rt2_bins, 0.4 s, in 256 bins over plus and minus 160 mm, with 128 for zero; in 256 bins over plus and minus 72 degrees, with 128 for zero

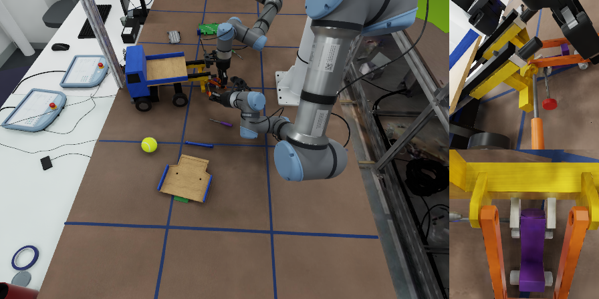R 436 -15 20, 7 2 -100, 23 -97 0, 61. L 473 170 82, 65 -56 -52, -69 -15 -70, 13. Camera 379 1118 998, 2 -57 -82, -100 -3 0

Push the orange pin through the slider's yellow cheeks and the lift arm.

0 128 128 129 126 131 128 195 130 124 128 128 128 128 254
